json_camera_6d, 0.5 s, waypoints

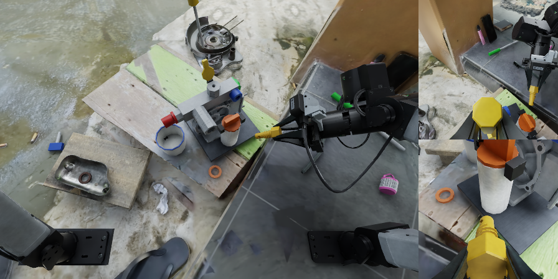R 173 -17 484, -82 14 56, 12 -91 40, 28. L -37 -225 263, 88 2 48, 16 93 -33, 15. Camera 692, 0 -39 -92
{"right": {"position": [0.173, -0.017, 0.484], "rotation": [-0.566, -0.390, -0.727, 0.116, -0.910, 0.398], "gripper": 0.028}, "left": {"position": [-0.037, -0.225, 0.263], "rotation": [0.449, -0.367, -0.815, 0.159, 0.930, -0.332], "gripper": 0.015}}

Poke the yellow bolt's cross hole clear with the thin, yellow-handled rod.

{"right": {"position": [0.173, -0.017, 0.484], "rotation": [-0.565, -0.389, -0.727, 0.115, -0.910, 0.398], "gripper": 0.000}, "left": {"position": [-0.035, -0.226, 0.315], "rotation": [0.500, -0.388, -0.774, 0.144, 0.919, -0.368], "gripper": 0.000}}
